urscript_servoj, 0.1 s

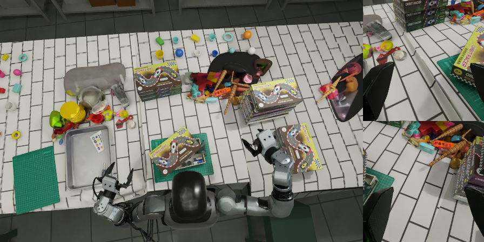R joints -133 -120 72 -8 72 72 52, 258 -258 263, 73 35 -59, 47 -88 5, 73. L joints 7 43 97 -46 -35 82 -83, 154 283 175, 90 -35 -25, -36 -93 1, 80. Camera 73 41 1074, 30 -2 -95, -3 -100 1
servoj([-2.3200, -2.0857, 1.2579, -0.1451, 1.2595, 1.2607, 0.9110]) # right
rq_move(29) # right
servoj([0.1299, 0.7472, 1.6992, -0.7984, -0.6055, 1.4333, -1.4496]) # left
rq_move(7) # left

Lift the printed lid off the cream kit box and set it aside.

servoj([-2.2609, -1.9867, 1.5107, -0.2558, 1.3866, 0.8322, 0.7089]) # right
rq_move(91) # right
servoj([0.1689, 0.6829, 1.6346, -0.8111, -0.6168, 1.2496, -1.4690]) # left
rq_move(46) # left
